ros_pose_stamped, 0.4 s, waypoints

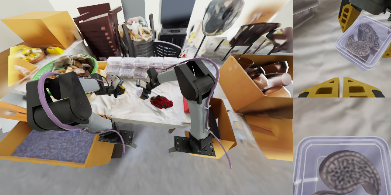R 344 122 44, 0 70 -71, 100 6 6, 92. L 304 235 115, 58 -61 -53, -73 -69 0, 0. Camera -77 4 569, 57 11 -81, 12 -99 -5
right_pose: {position: {x: 0.3438, y: 0.1224, z: 0.0441}, orientation: {x: -0.625, y: -0.681, z: -0.281, w: 0.258}}
right_gripper: {position: 0.0918}
left_pose: {position: {x: 0.3044, y: 0.2351, z: 0.1150}, orientation: {x: 0.804, y: -0.348, z: 0.444, w: 0.189}}
left_gripper: {position: 0.0000}

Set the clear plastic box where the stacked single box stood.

right_pose: {position: {x: 0.3469, y: 0.1236, z: 0.0370}, orientation: {x: -0.629, y: -0.676, z: -0.278, w: 0.266}}
right_gripper: {position: 0.0930}
left_pose: {position: {x: 0.3043, y: 0.2348, z: 0.1152}, orientation: {x: 0.803, y: -0.349, z: 0.444, w: 0.190}}
left_gripper: {position: 0.0004}
